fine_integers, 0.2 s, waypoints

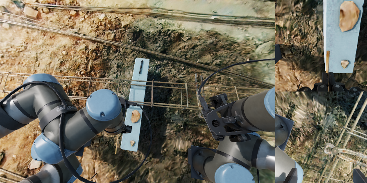R 215 -308 234, 5 -13 -99, 92 39 -1, 87. L 110 78 138, -22 6 -97, -1 -100 -5, 5. Camera 142 -47 689, 30 11 -95, 14 -99 -7
21461,-30827,23358,16639,25250,-1261,8714,11005,7806,13838,-30673,110,3352,521

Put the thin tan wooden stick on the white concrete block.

21464,-30827,23359,16637,25255,-1252,8758,11459,7129,11220,-30654,88,3384,0
